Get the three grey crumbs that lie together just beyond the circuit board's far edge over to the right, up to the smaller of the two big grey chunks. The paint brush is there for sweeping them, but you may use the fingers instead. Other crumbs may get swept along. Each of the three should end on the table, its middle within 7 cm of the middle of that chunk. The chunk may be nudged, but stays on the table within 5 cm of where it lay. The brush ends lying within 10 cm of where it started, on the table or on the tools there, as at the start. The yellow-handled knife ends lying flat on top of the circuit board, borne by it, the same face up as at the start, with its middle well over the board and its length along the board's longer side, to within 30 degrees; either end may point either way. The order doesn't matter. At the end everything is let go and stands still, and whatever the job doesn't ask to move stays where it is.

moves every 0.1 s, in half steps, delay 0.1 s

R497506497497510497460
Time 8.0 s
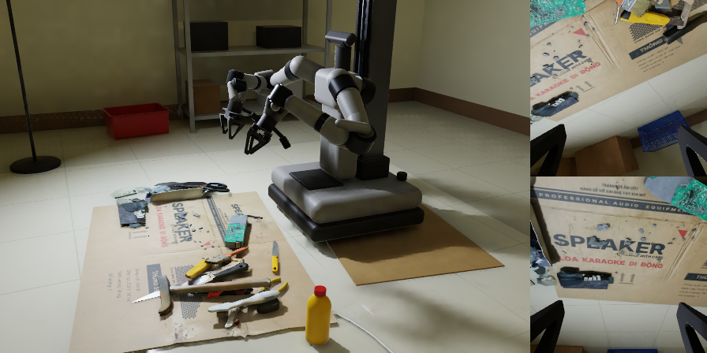C520 R465629735473596489534499406090e512590818 L487625663446582482487471405089e575601631

R494514494494518494460
R488530485489528490460e500500500
R484544479487534489467e499502496
R479546480487538489483
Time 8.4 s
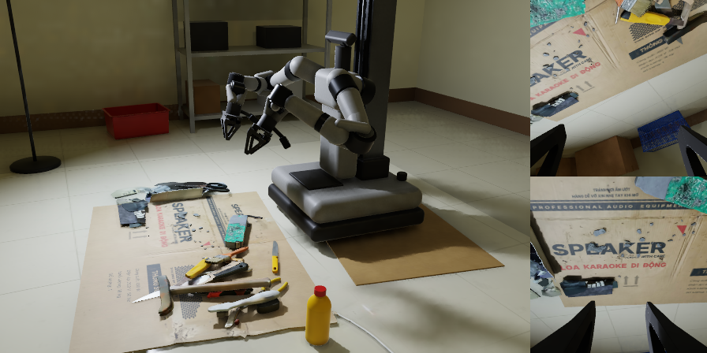C520 R465631733475596488524494403040e512590818 L487625663446582482487471405089e575601631

R472540482487538489495
R481548474486536486500e496524486
R485558476486538485500e496520486
R479548476487536489500
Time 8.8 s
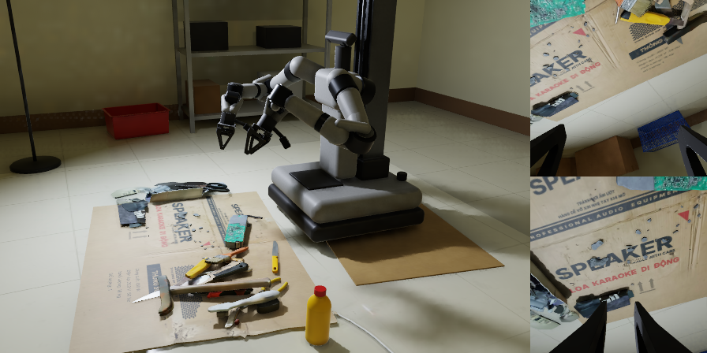C520 R460642729481597486494485401022e512595816 L487625663446582482487471405089e575601631

R471538475484538492500
R482548473485536488500
R488558475486536485500e499534478
R486554474486538486500e497532478
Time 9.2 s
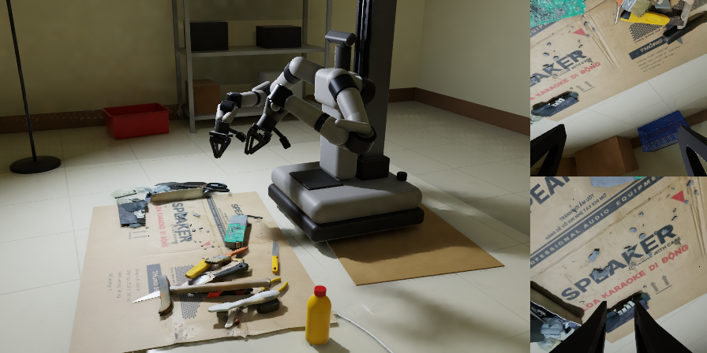C520 R455650725483597482468477408022e512601813 L487625663446582482487471405089e575601631

R481548476485538488500
R477542475484536490500
R485554478486536486500
R485556478486538486500
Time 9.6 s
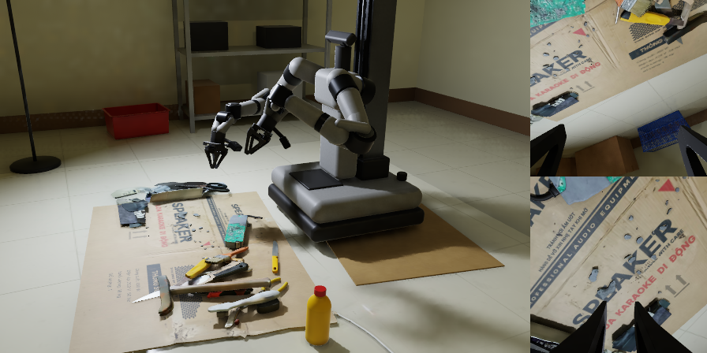C520 R452659721486596477444473422022e512608808 L487625663446582482487471405089e575601631

R483552475485538488500
R485552476485538488500
R486554478486538486500
R485554478486538486500
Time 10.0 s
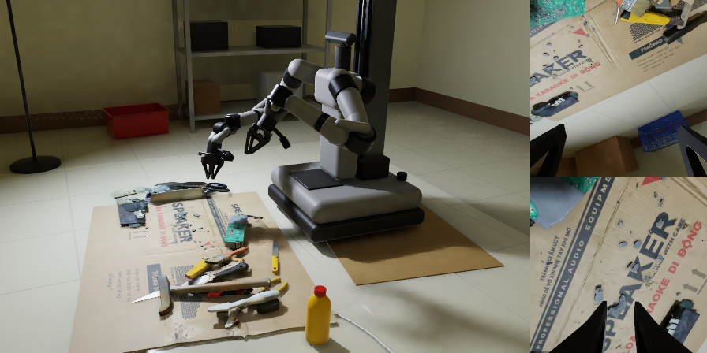C520 R448669717487595472424473441022e513617801 L487625663446582482487471405089e575601631

R482552479485538488500
R484550479485538488500
R486552480487538489500
R486554480487540489500
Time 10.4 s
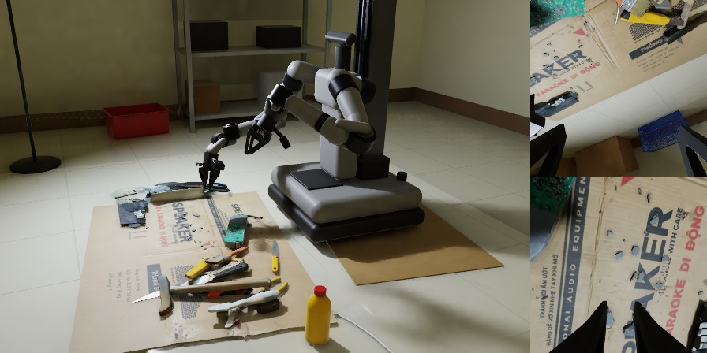C520 R445679713487593467410475465022e515625794 L487625663446582482487471405089e575601631

R486552480486540486500
R487554483486538486500
R490554481486538486500
R495556479484538486500
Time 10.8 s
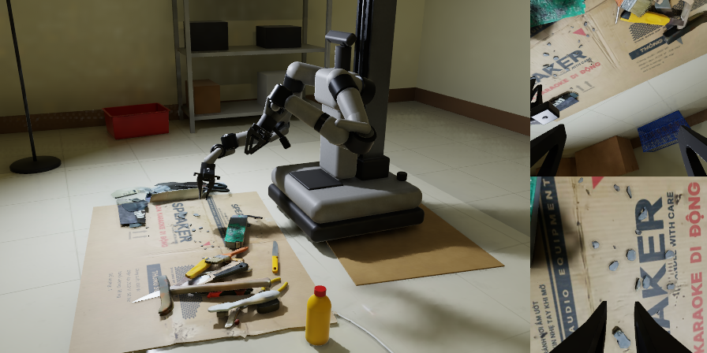C520 R441688711484591463402480492022e518631784 L487625663446582482487471405089e575601631

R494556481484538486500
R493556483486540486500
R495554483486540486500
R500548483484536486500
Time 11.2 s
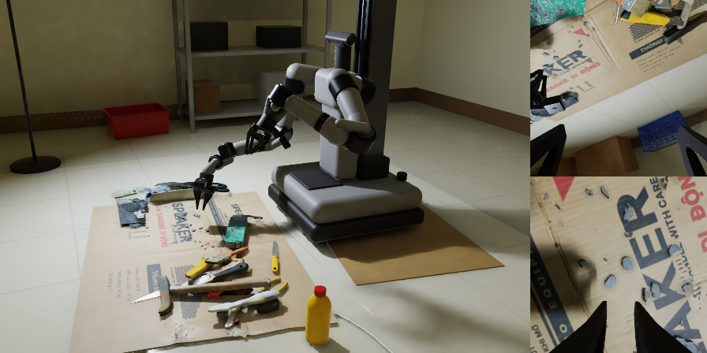C520 R438697709481589459402487516022e521636775 L487625663446582482487471405089e575601631

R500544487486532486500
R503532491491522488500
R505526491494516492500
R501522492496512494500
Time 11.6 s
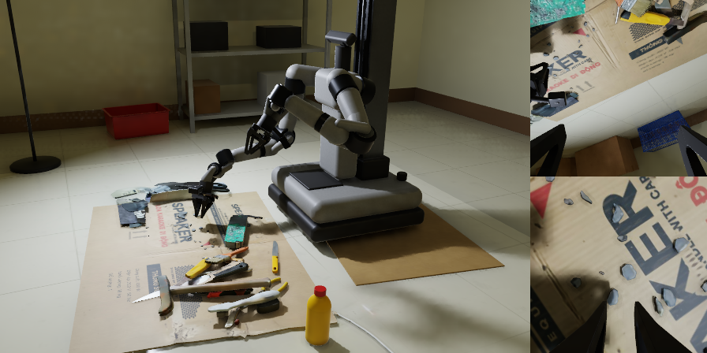C520 R437705706479587456407496536022e522637766 L487625663446582482487471405089e575601631

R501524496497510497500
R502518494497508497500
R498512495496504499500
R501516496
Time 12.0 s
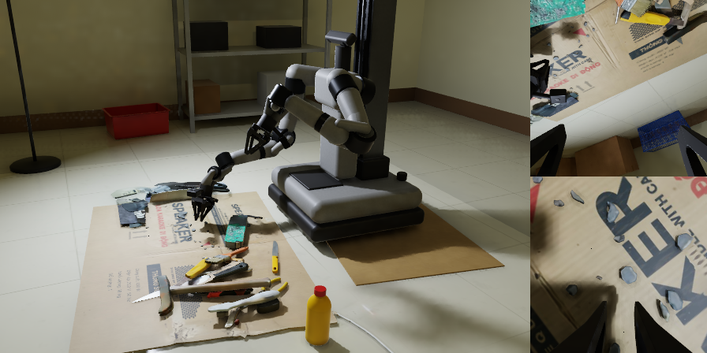C520 R436709706478587455409498541022e522637763 L487625663446582482487471405089e575601631

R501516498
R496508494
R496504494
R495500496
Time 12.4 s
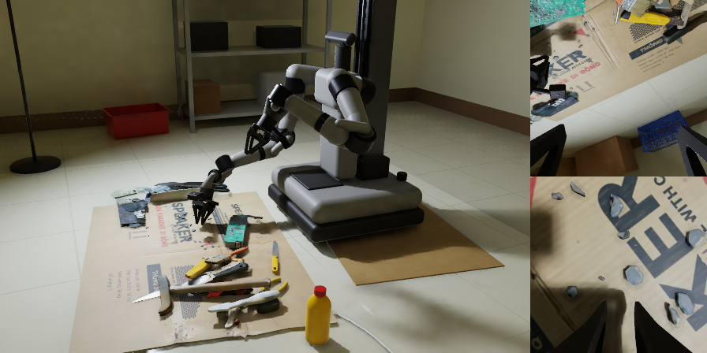C520 R437712706479587455409499541022e522637762 L487625663446582482487471405089e575601631

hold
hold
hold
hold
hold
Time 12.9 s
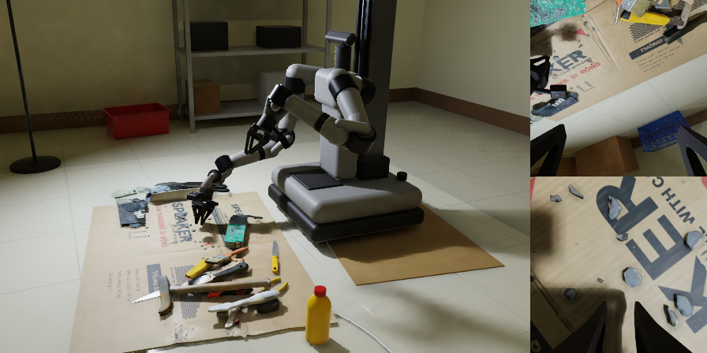C520 R437712705479587455409499541022e522637762 L487625663446582482487471405089e575601631

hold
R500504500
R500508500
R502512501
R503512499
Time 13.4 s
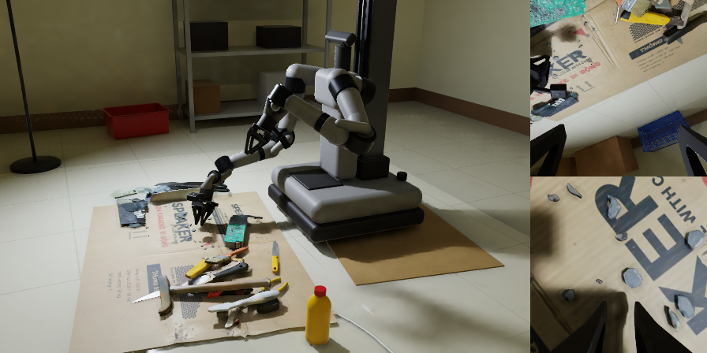C520 R437713705479587455409499542022e522636761 L487625663446582482487471405089e575601631

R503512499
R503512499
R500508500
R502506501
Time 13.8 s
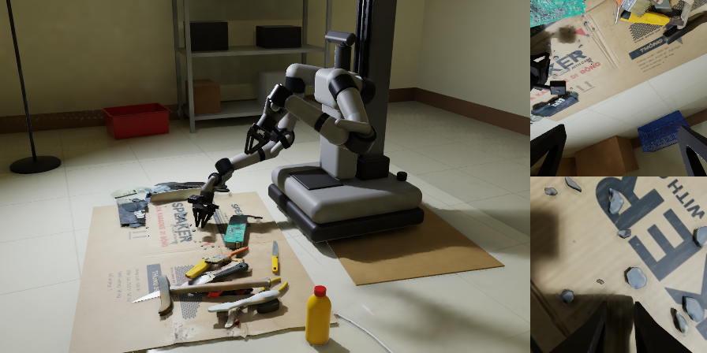C520 R437715705479587455409499542022e521636760 L487625663446582482487471405089e575601631

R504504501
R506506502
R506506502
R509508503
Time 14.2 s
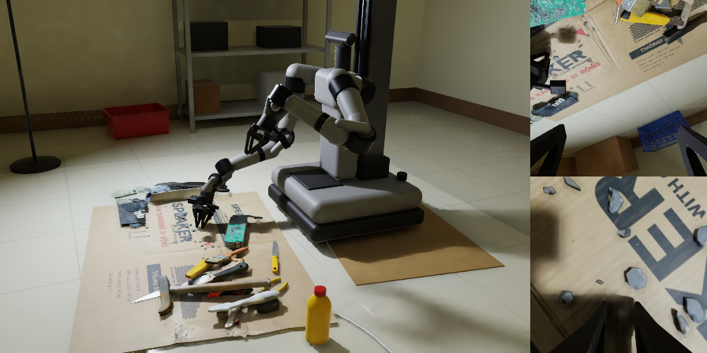C520 R437715705478587455409499542022e521636760 L487625663446582482487471405089e575601631

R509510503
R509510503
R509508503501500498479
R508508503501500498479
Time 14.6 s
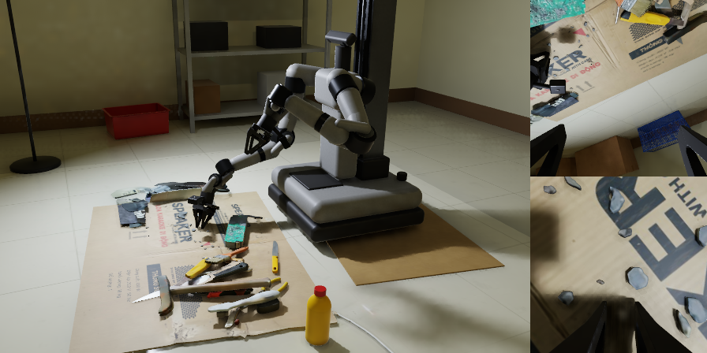C520 R437716705478586455409499542016e522636760 L487625663446582482487471405089e575601631

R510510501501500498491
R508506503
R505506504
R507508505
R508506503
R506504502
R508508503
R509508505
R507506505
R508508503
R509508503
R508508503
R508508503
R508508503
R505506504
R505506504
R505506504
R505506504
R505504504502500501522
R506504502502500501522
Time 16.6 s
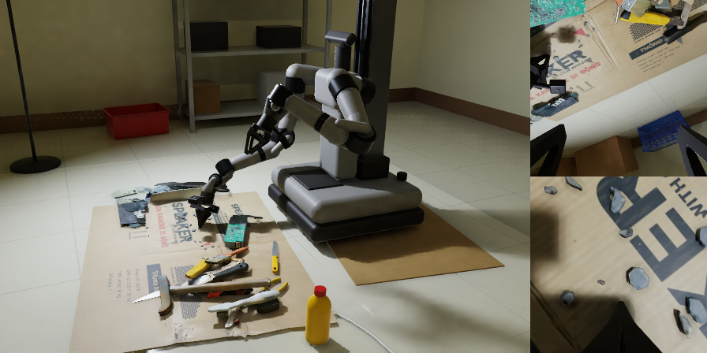C520 R437716705478586455409499542002e522636760 L487625663446582482487471405089e575601631

R509504503501500498518
R511500504
R511488510
R512480515
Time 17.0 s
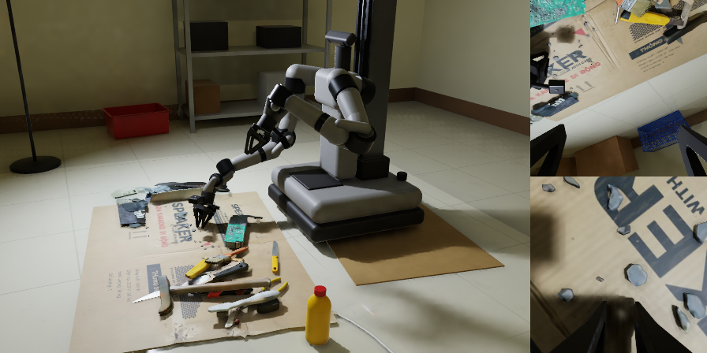C520 R437715706477586455410498543022e523637761 L487625663446582482487471405089e575601631

R517478529
R523484544
R529496557
R529502557
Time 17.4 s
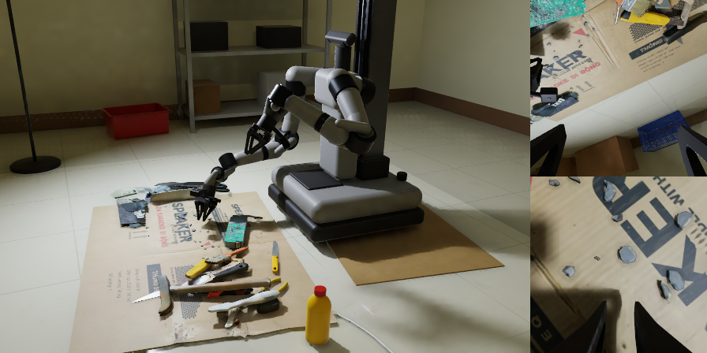C520 R438710710476586455410497543022e526640767 L487625663446582482487471405089e575601631

R523506536
R517508529
R515504529
R512504532
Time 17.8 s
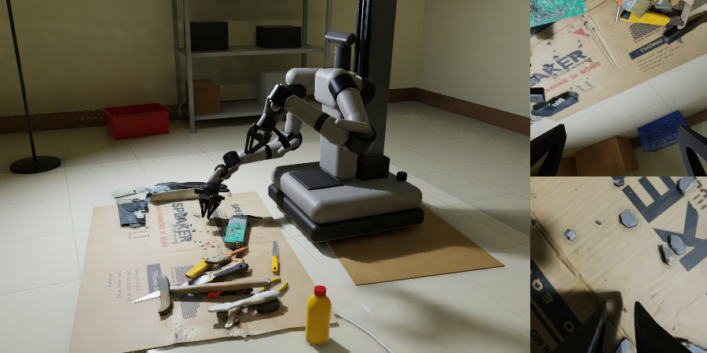C520 R442710719477586455409498542022e531642774 L487625663446582482487471405089e575601631

R510508525
R510508514
R509504512
R508504513
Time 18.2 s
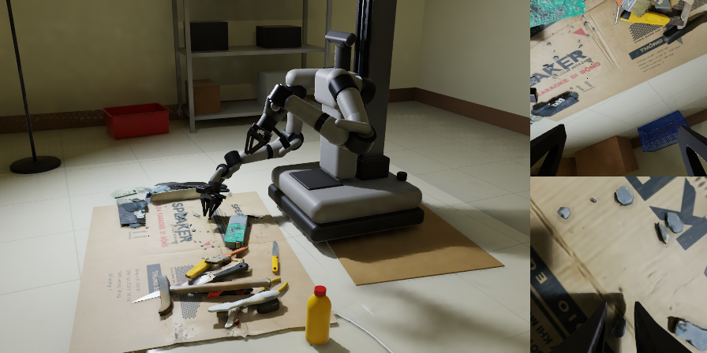C520 R443711723477587456410498543022e532643777 L487625663446582482487471405089e575601631

R510508514
R507504509
R506506508
R504508506
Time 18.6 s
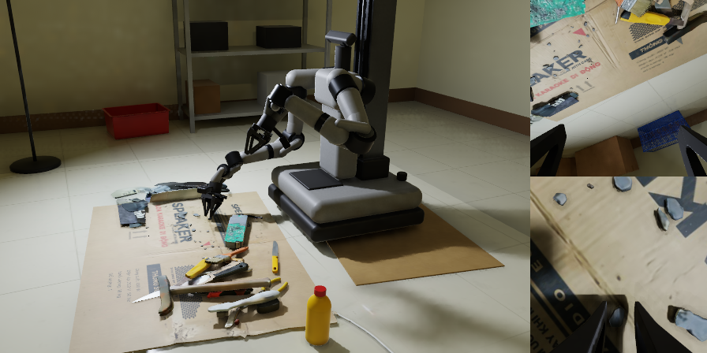C520 R444713726477587456410498543022e533643778 L487625663446582482487471405089e575601631

R506508506
R507506505
R508506503
R506504502
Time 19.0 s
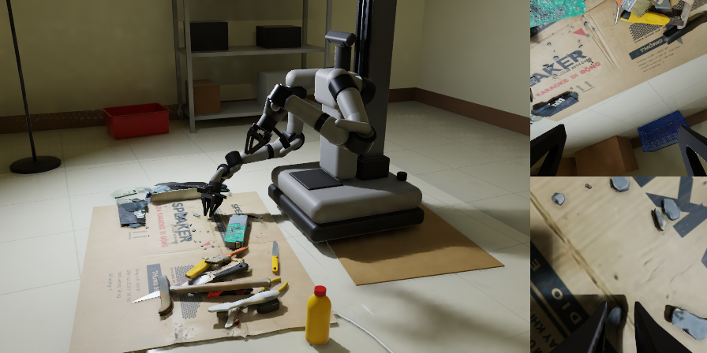C520 R443712726477586455410498543022e534644779 L487625663446582482487471405089e575601631

R506502502
R506502502
R506504502
R506504502
R504502501
R504502499
R504502499
R504502501
R504502501
R506504502
R506506500
R506510500
R509516503
R511516504
R512514502
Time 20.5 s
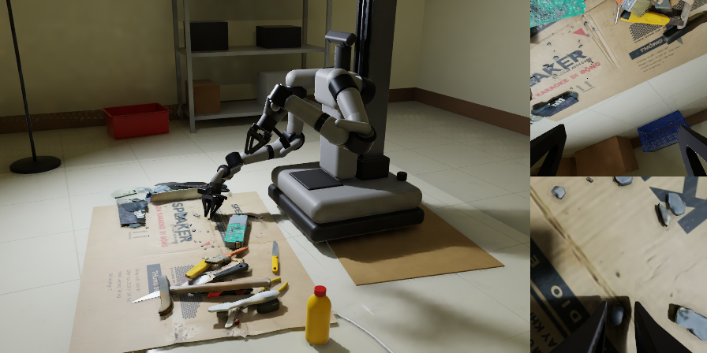C520 R444714727477586455409498542022e534644779 L487625663446582482487471405089e575601631

R510512501
R509510503
R509510503
R509508503
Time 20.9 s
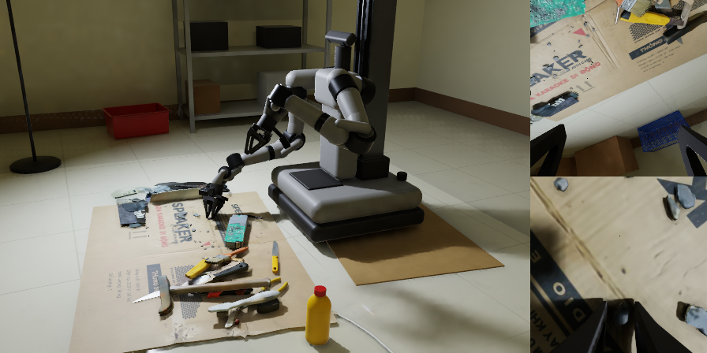C520 R445715727478587455409499542022e534644779 L487625663446582482487471405089e575601631

R508508503
R510508501
R510508501
R510508501501500498478
R510508501499500497478
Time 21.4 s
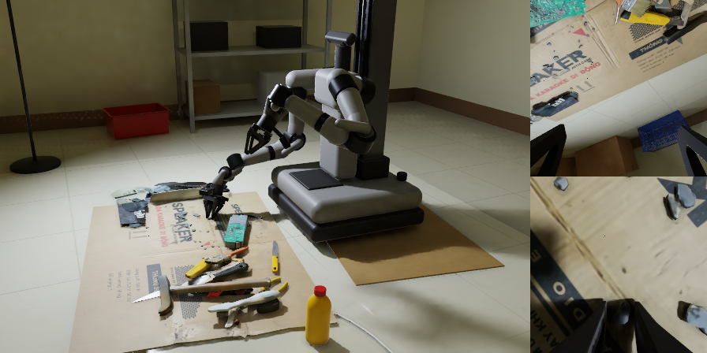C520 R445716727477586455409498542017e535644779 L487625663446582482487471405089e575601631

R508508501501500498490
R508508501501500498490
R508508503501500498490
R508508503
R508508503
R508508503
R508508501
R508508501
R508508501
R508508503
R508508503
R508508503
R508508501
R508508501
R508508503
R508508503
R508506501
R506504500
R506498502
R504494501
R502490505
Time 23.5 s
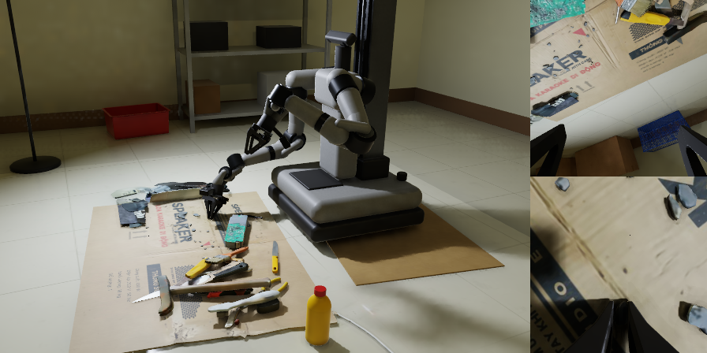C520 R445716727477586455409498542012e535644779 L487625663446582482487471405089e575601631

R496484505
R489478502
R484476503
R478480507
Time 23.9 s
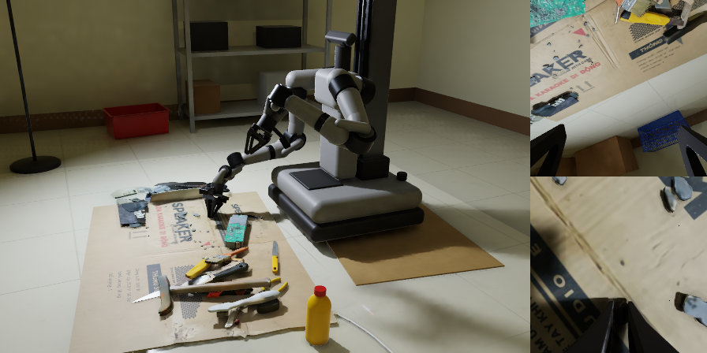C520 R445715729478587456410499543012e535644780 L487625663446582482487471405089e575601631

R475484506
R479490505
R486498504
R487502500
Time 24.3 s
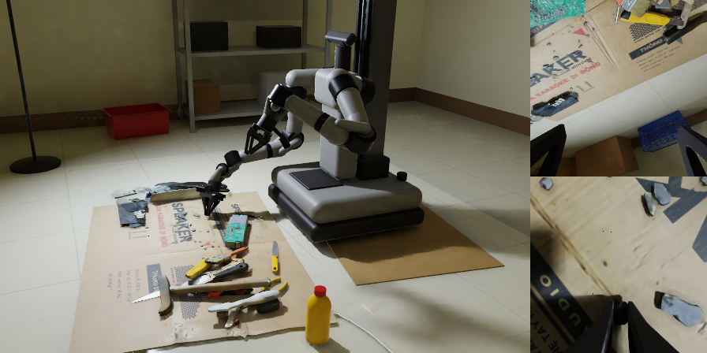C520 R442713730477587456410498543012e533643780 L487625663446582482487471405089e575601631

R485498499
R484494497
R485494495
R489496496
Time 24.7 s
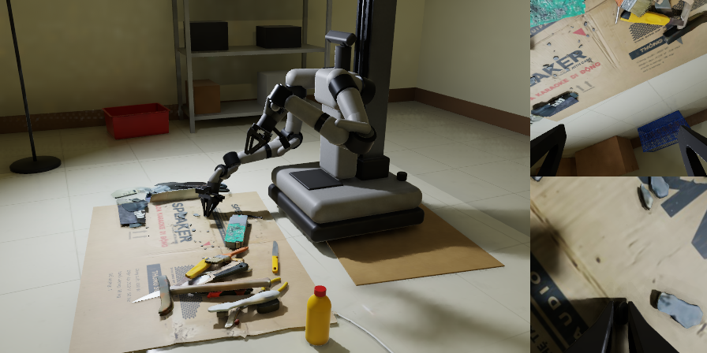C520 R441715731478587456409498542012e531642779 L487625663446582482487471405089e575601631

R489494494
R490492492
R492492493
R496492494
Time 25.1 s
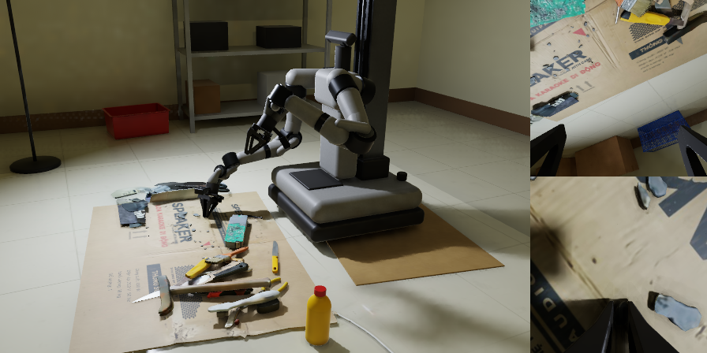C520 R440716731478587456409499542012e531642779 L487625663446582482487471405089e575601631

R495492496
R495492496
R493492495
R493492495
R495492496
R495492496
R495492496
R495492496
R495492496
R493492495
R495494496
R495494496
R498496499
R498496499
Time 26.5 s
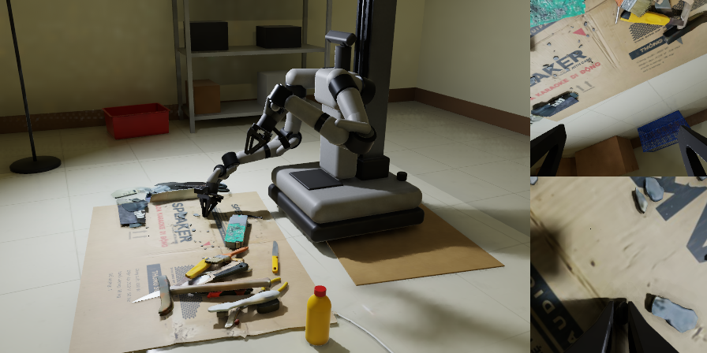C520 R440715731478587455409499542011e530642779 L487625663446582482487471405089e575601631

hold
R498498499500500500514
R498498499500500500512
R499492497500500500510
R499486496
R505480480
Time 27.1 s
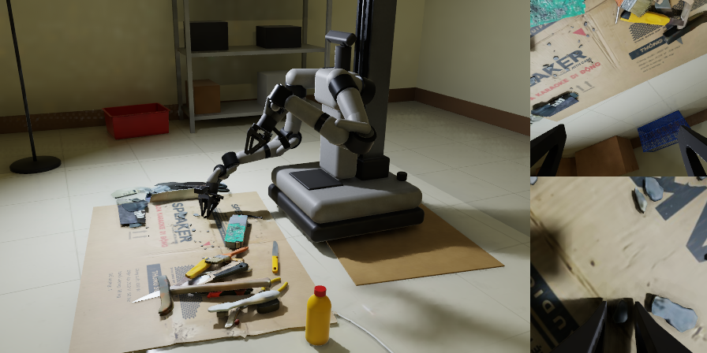C520 R440714731478587456409499543022e530642779 L487625663446582482487471405089e575601631

R511478468
R520484443
R520488431
R518494417
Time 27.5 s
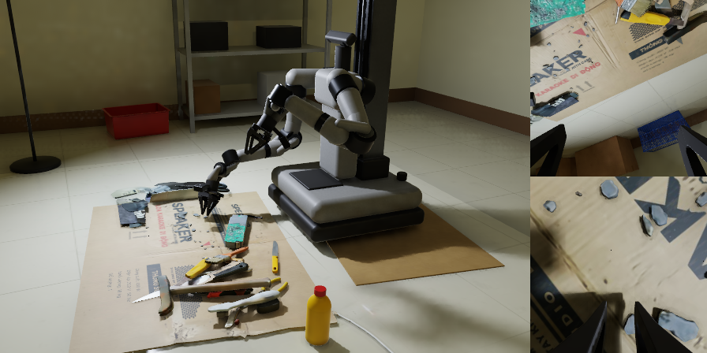C520 R441711724478587455410499543022e530642777 L487625663446582482487471405089e575601631

R513496422
R504496446
R507502456
R505506461
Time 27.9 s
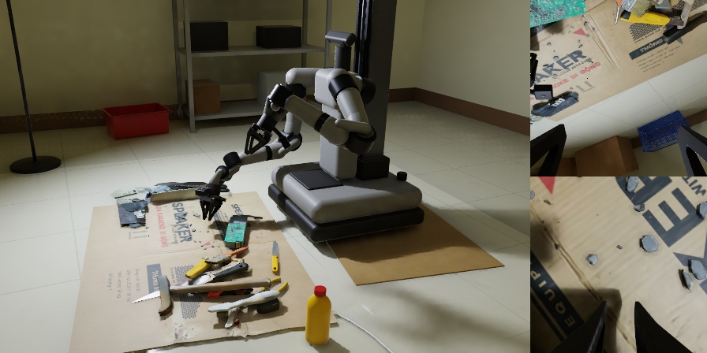C520 R444710711479586453409500542022e530642770 L487625663446582482487471405089e575601631

R508508454
R504502465
R500502477
R498504480
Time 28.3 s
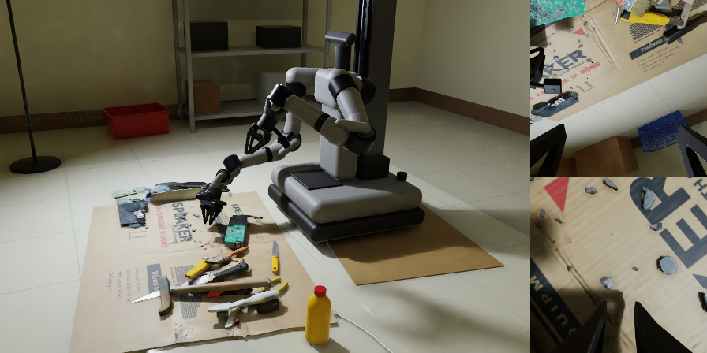C520 R445711704479586454409500542022e529642766 L487625663446582482487471405089e575601631

R504506478
R502504477
R500502481
R499504485
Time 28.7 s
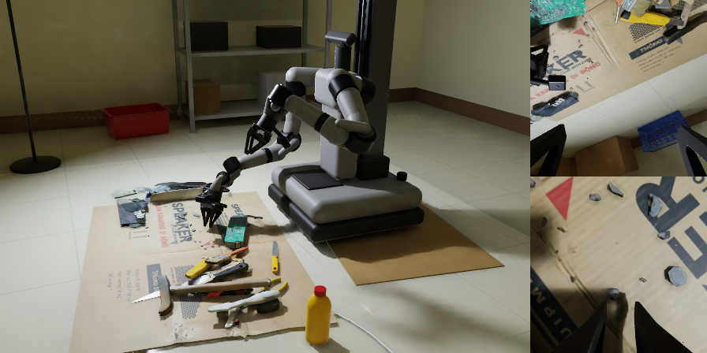C520 R446713701479587455410500543022e528641763 L487625663446582482487471405089e575601631

R499504485
R500506483
R497502490
R496498494
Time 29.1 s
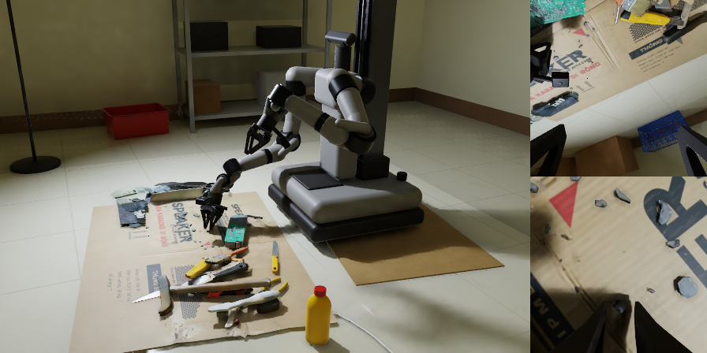C520 R446714699479587454409501543022e528640761 L487625663446582482487471405089e575601631

R496498499
hold
hold
hold
R498502499
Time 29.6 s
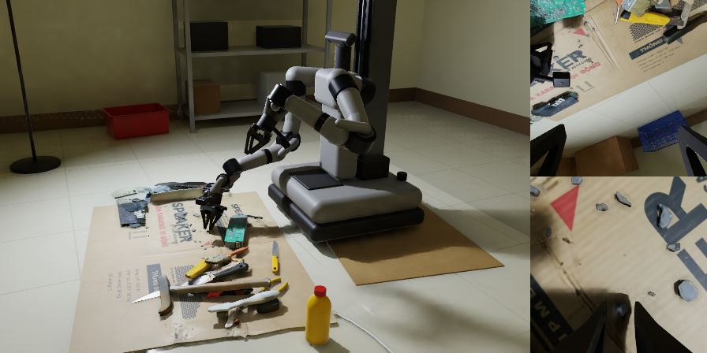C520 R446714698479586454409500542022e528640760 L487625663446582482487471405089e575601631

R498506499
R497508497
R494506498
R494504500
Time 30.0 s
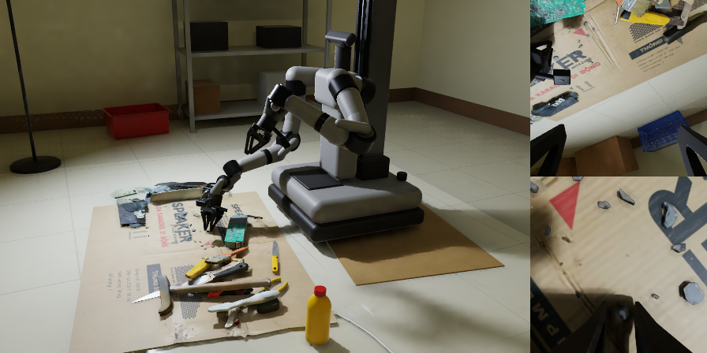C520 R446715698479587455409500542022e527640760 L487625663446582482487471405089e575601631

R495504502
R499504502
R503506503
R505508504
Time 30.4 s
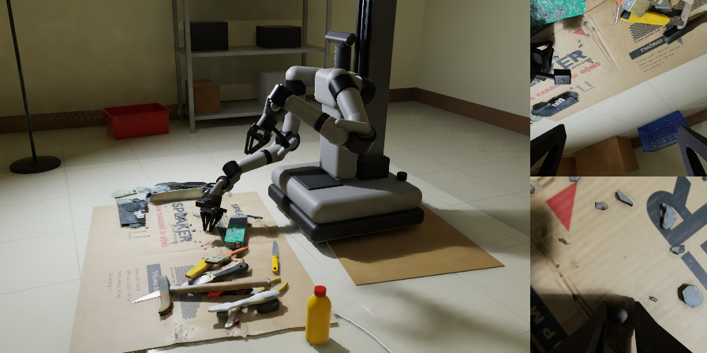C520 R445716698479586455409499542022e527640759 L487625663446582482487471405089e575601631

R505506504
R507508505
R507508505
R507508505501502498478
R507508505501502498478
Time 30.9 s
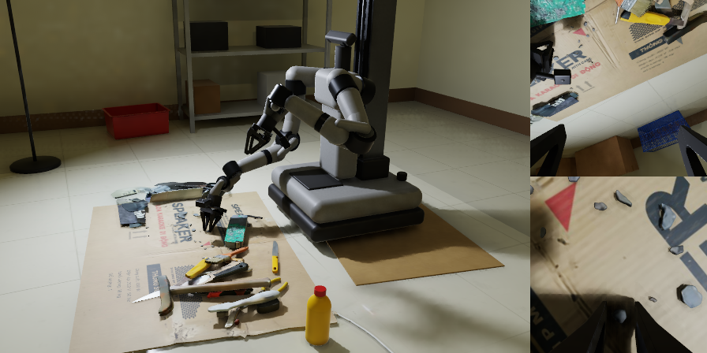C520 R445716697478586454409499542016e527640759 L487625663446582482487471405089e575601631

R511504506501500498491
R511506504501500498491
R511506506501500498491
R509506503
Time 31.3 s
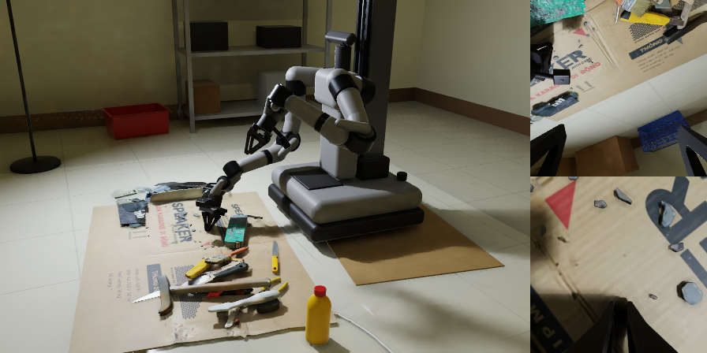C520 R446716698478586455409499542011e528640760 L487625663446582482487471405089e575601631

R509506503
R508506503
R508506503
R508506503
R508504503
R508504503
R508506503
R508506503
R508506503
R508506503
R508506503
R508506503
R505500504
R503494503
R492486510
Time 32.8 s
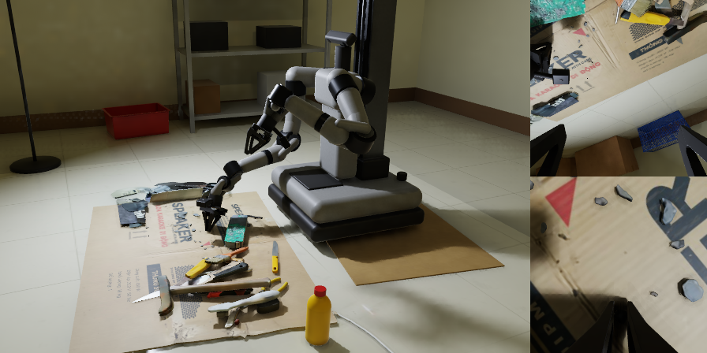C520 R446716699478587455410499543011e528640760 L487625663446582482487471405089e575601631

R484478516
R474474531
R463472544
R453478560
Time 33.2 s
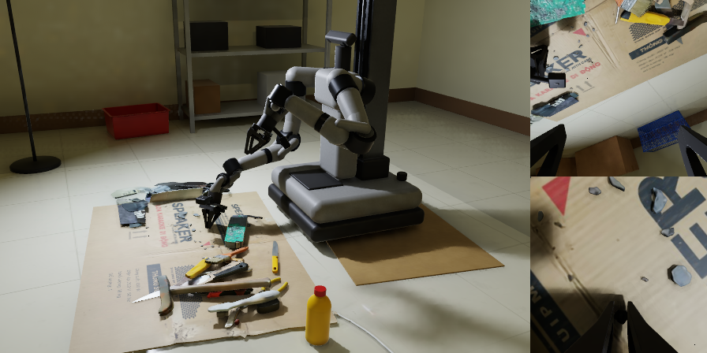C520 R445714703479587455409500542011e528641763 L487625663446582482487471405089e575601631

R449482567
R453488562
R458492553
R470494536
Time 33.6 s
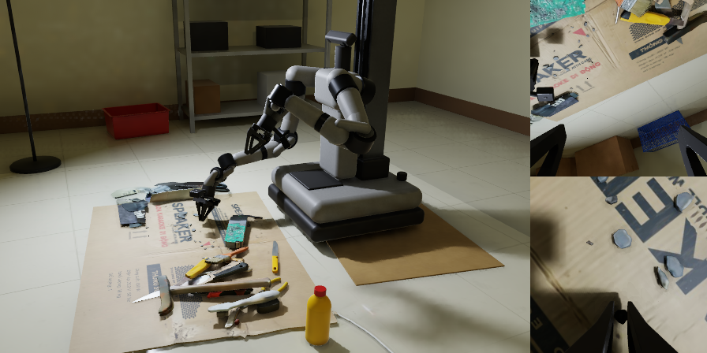C520 R438712714478587456410499543011e525639768 L487625663446582482487471405089e575601631

R475496529
R478496522
R474496525
R479494518
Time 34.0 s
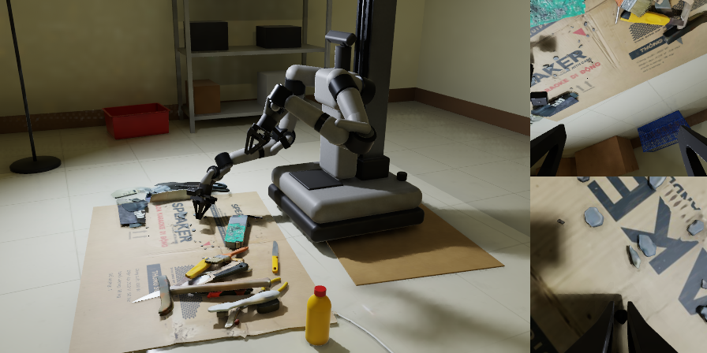C520 R434713721478587456409499543011e523638770 L487625663446582482487471405089e575601631

R481494512
R482494509
R481494510
R484494509
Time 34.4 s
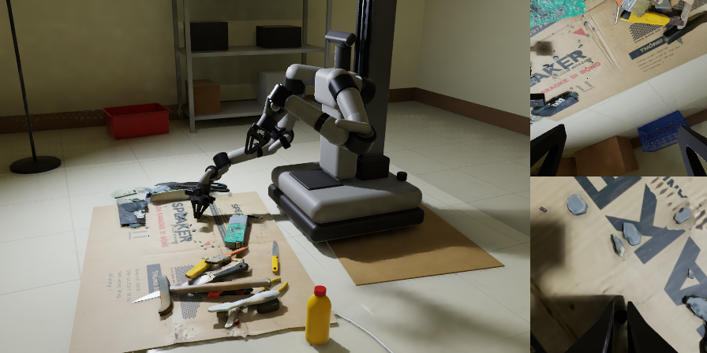C520 R432714724478587456409499543011e521637771 L487625663446582482487471405089e575601631

R484494509
R484494509
R485492505
R487490500
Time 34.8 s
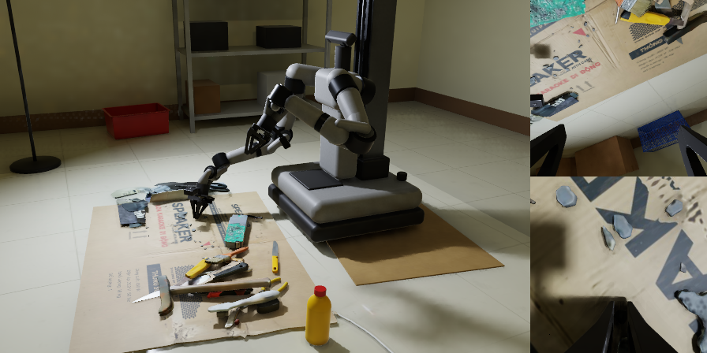C520 R431715726478587456410499543011e520636771 L487625663446582482487471405089e575601631

R491490497
R492490497
R491490497
R492490497
R492490497
R492490497
R492492497
R492492497
R490490499
R492492497
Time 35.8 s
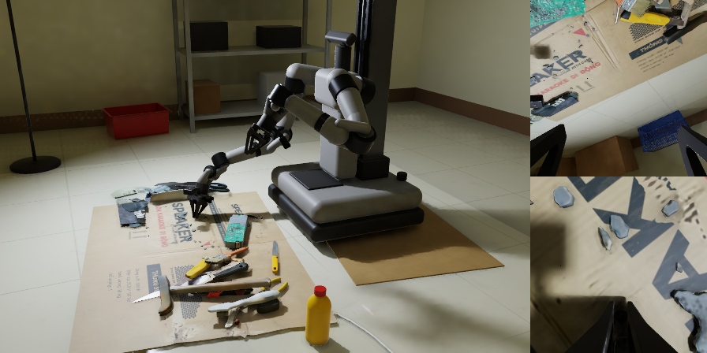C520 R430714727478587456409499542011e520636771 L487625663446582482487471405089e575601631

R494494498
R494494498
R494492498
R494494498
R494496498
R494494498
R494494498
R492492497
R494492498499500502514
R494492498499500502513
R496490499499500502511
R495484496
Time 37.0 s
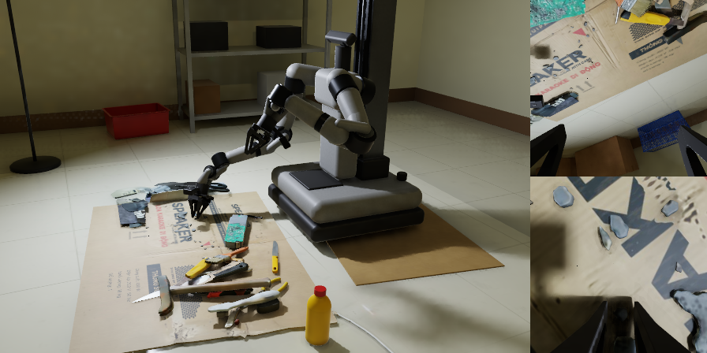C520 R430714727478587456409499542021e520636771 L487625663446582482487471405089e575601631

R503478484
R513478469
R521482446
R523486436
